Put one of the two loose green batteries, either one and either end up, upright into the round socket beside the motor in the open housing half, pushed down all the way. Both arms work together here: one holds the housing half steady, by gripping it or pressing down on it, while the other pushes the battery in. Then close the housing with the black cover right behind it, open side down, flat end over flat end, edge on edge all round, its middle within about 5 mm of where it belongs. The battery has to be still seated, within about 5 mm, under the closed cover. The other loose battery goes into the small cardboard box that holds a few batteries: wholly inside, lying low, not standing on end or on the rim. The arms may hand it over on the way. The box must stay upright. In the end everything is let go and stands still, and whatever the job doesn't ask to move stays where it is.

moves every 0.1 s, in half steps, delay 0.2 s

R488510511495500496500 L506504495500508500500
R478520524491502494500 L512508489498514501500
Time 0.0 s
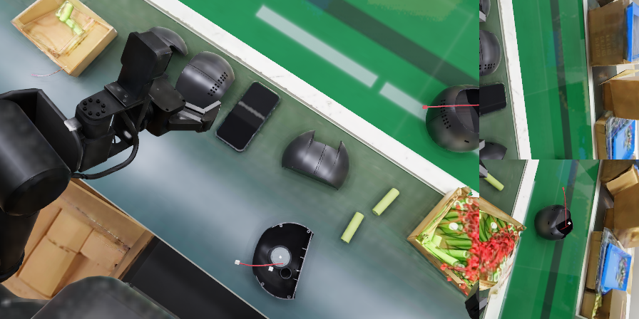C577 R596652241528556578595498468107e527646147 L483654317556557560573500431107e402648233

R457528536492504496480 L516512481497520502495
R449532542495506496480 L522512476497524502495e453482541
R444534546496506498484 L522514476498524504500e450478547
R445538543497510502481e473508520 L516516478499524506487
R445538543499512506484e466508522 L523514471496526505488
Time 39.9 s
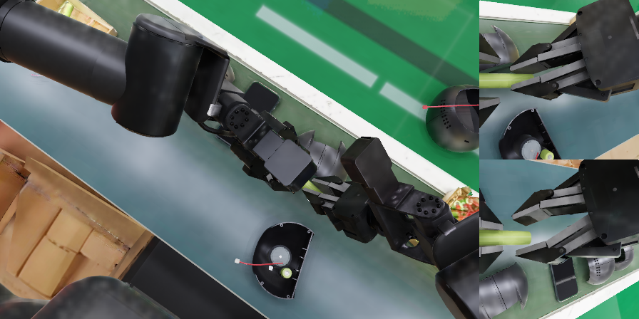C577 R527667274446576535567514573017e590612182 L522666280553581474434521428037e412606310

L501502502500500500476
L501502502500500500485
L501500502500500500485
L500500500500500500485
L500500500
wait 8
R500500500500500500521
R500500500500500500521
R500500500500500500517
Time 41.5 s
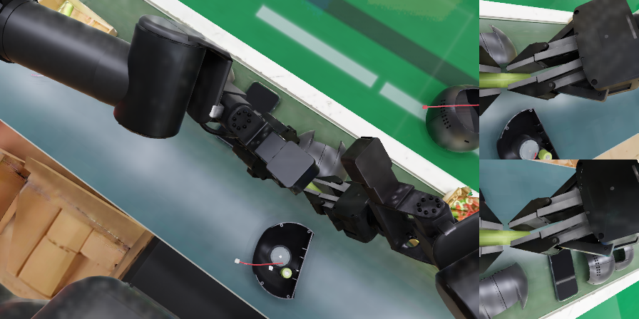C577 R527667274446576535567514573019e590612182 L522666279553581474433521428016e413606310

R500500500500500500505
hold
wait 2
L485500513
L471500528
R502504506499496496500 L455504543500492500490
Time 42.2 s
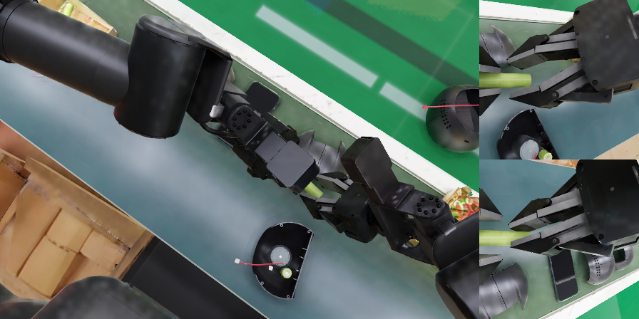C577 R527667274446576535567514573036e590612182 L522666280553581474433521429016e412605310

R503508510499492491500 L447504546498486501490
R503508515497492490500 L445502543497484502490
R508514524494490485521 L446500542497478502490
R510520535492486479521 L443502541495472504490
R509518536493486480514 L447504536496476505490
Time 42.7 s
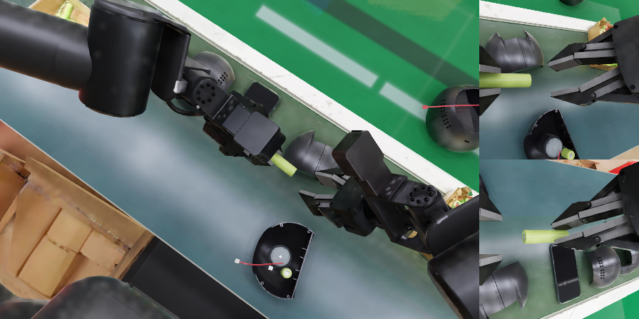C577 R528669277450581529563512577043e589611189 L509667291555581479442519421016e398600306

R509520536495486479525 L445504537498476504490
R513524538492486476523 L441502538497474502490
R510524537492486479515 L441504538497474502490
R511524539494488478524 L443502537497474502490
R511524536494488478521 L440502536495474504490
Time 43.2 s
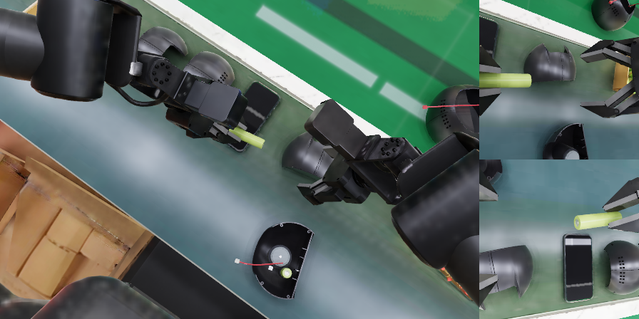C577 R529675285461590518555507583076e586608205 L496668300556582488460514410016e386595301

R510524535494486478515 L438502540497474502490
R509514523497492485500 L462502525500484503490
R509512519497492485509 L462504525500484503490
R511518522493490480508 L450502534497478502490
R507522527494486478506 L435504543497474502490
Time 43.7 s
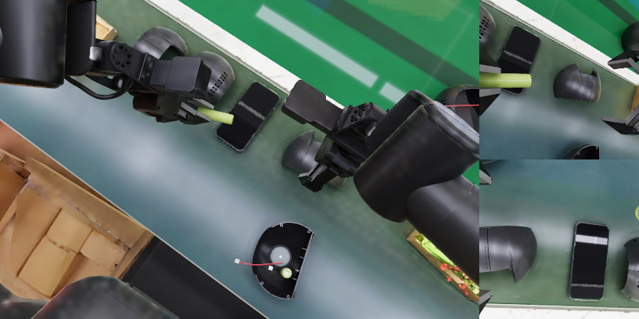C577 R532680293477597510546502589100e580603220 L482669308556583498479511403016e376587294

R507512520497492485500 L460502527498484501490
R508508511497496490500 L458504523497484502490
R510508510497496490500 L446504532497478502490
R505510511497492490500 L432506542498474504490
R505504506498496494500 L457504526498484501490
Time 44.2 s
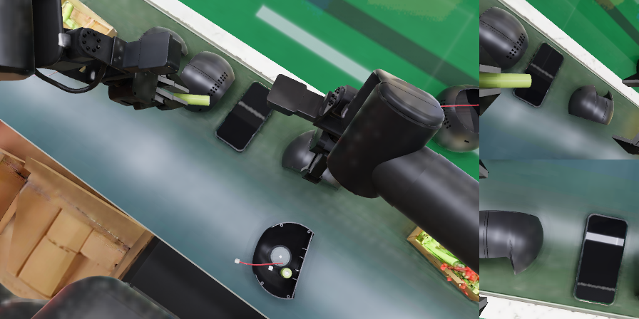C577 R532684297488599505540501592106e574600228 L471669316555584504495508400016e371582289

R505500504 L457506526498482501490
R504500502 L446506532497476502490
L432506539496474505490e490464483
L457504526498484501490e496472491
L454506526500484503490
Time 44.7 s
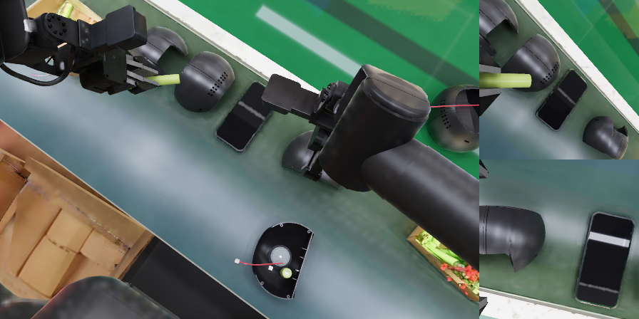C577 R533685298491600503538501593106e572599230 L456670325551585513517505402016e367576283

Re499510496 L444506531497478502490
Re499510496 L432506539497474502490
L457504526498482501490
L456506525500482503490
L446506532497476502490
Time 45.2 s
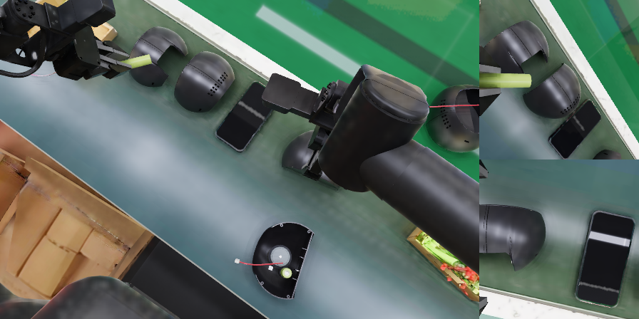C577 R533685298491600503538501593106e572600230 L445671332547586520532504405016e366571280

L432506539497474502490
L433506541498472501490
L433508541497470502490
L440508536497474502490
L445508533498476501490
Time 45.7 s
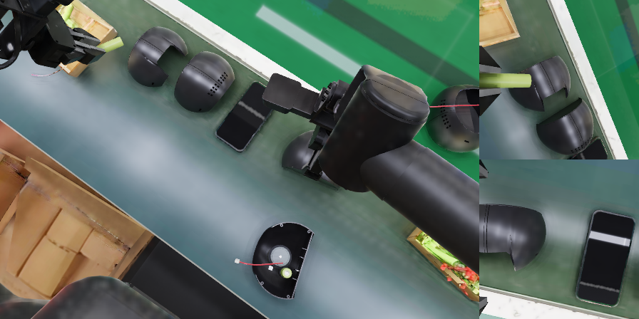C577 R533685298492600503538500593106e572600230 L429673341540587527554501416016e365569278

L451508528498478501490
L460506524498482501490
L470504520498486501490
L475506513498488501490
L484504509498492501490
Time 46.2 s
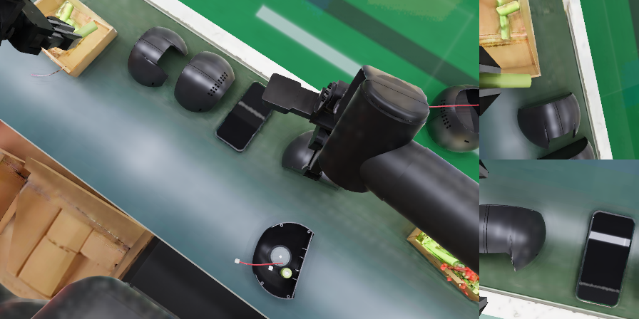C577 R533685298491600503538500593106e572600230 L419675347535588532567500425016e364569277

L489504505498494501490
L489502508500494500490
L489502508500494500490
L489502508500494500490
L490502507500494500490
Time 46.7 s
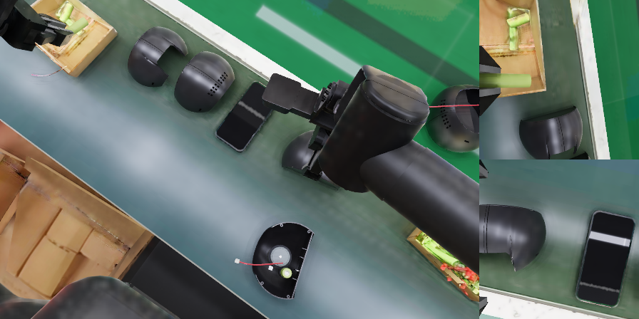C577 R533685298491600503538500593106e572600230 L415676349532589533572500430016e364569277

L490504507500494500490
L492502506500494500490
L495500504
hold
hold
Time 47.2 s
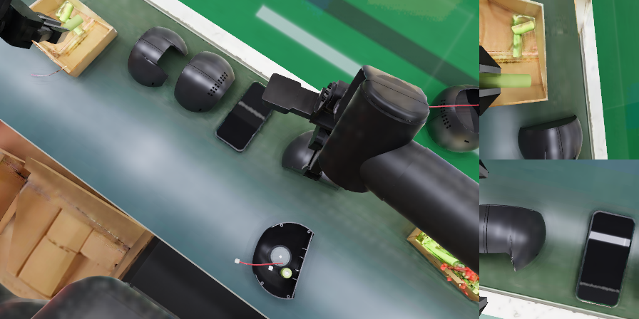C577 R533685298491600503538500593106e572601230 L413676350530589534575500433016e364570278

hold
R498508501 L500510510
R495518504 L500520520
R494538505 L503542528
R494552505 L501558532
R496538501 L500542517
R497536500 L498546504
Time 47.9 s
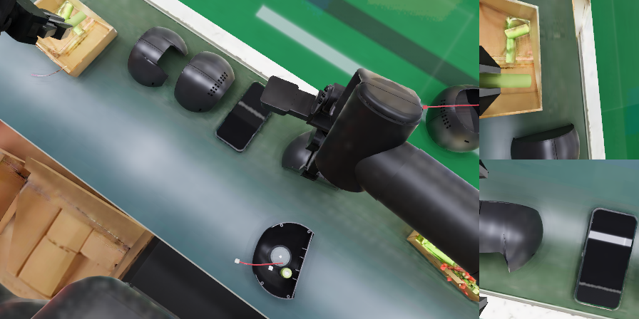C577 R532691298491600503538500593106e570603230 L413683356530589535575500434016e366575282

R500546503 L498562501
R499540498 L500554493
R499534498 L498544494
R498534504 L497546500
R498530501e486526495 L499540496
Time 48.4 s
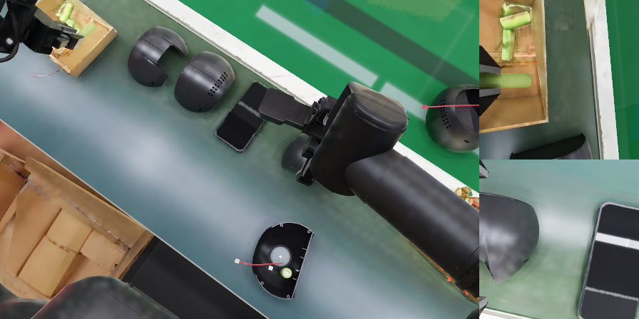C577 R532699298491600503538501592106e568608230 L413694357531589535575500434016e369582287

R498518501e489522495 L498522497
R494508499500502500460 L499508498500500500517
R496502501500502500460 L500504497498500501517
R497500502500500500466 L500502497498500501514
R497500502500500500471
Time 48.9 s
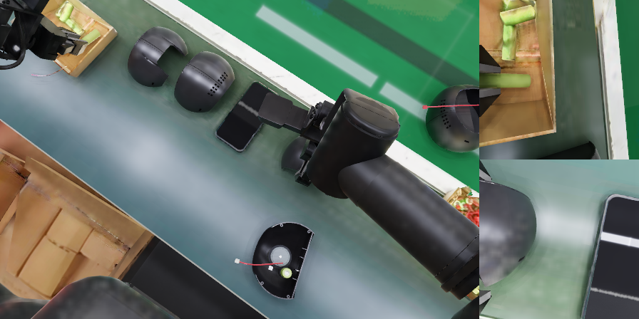C577 R532704298492600503539500592097e566612230 L412700357530589535575500434022e371585288

R497500502500500500471
R498500501500500500471
hold
hold
hold
